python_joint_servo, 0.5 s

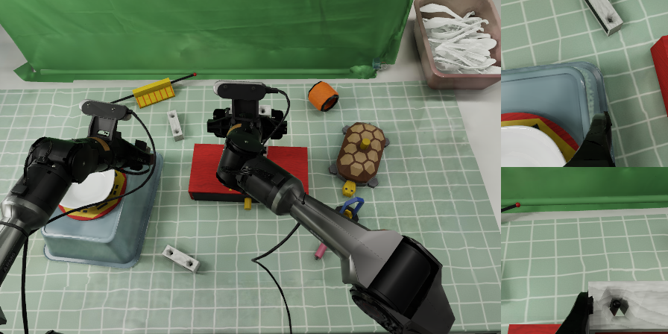R joints 49 111 -99 -50 55 70, 433 -11 236, 79 -4 -61, -3 -100 2, 82. L joints -11 81 -66 1 44 -3, 371 225 203, 56 -11 -82, -19 -98 0, 52. Camera 6 -30 848, 45 2 -89, 2 -100 -2
right.servo_j([0.853, 1.940, -1.731, -0.881, 0.957, 1.221])
right.gripper.move(0.082)
left.servo_j([-0.198, 1.411, -1.154, 0.011, 0.771, -0.052])
left.gripper.move(0.052)

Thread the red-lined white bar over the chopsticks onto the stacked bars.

right.servo_j([0.848, 1.938, -1.679, -0.915, 0.904, 1.277])
right.gripper.move(0.042)
left.gripper.move(0.053)
